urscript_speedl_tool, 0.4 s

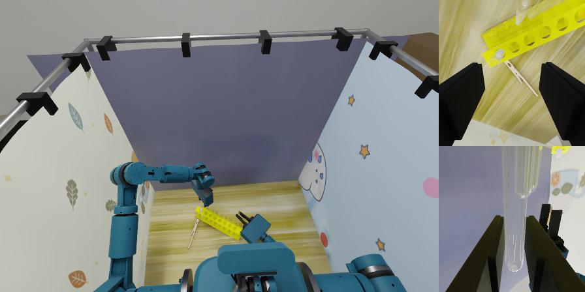R 90 1071 492, -70 0 71, -71 1 -70, 15. L -104 1031 553, -1 100 -1, 59 0 -81, 44. Camera 1258, -1 73 68, 100 2 0

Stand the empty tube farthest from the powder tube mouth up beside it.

speedl(in_tool([-0.043, 0.002, -0.001, 0.00, 0.00, -0.01]), a=5) # right
rq_move(224) # right
speedl(in_tool([0.011, 0.025, -0.041, 0.00, 0.01, 0.37]), a=5) # left
rq_move(99) # left
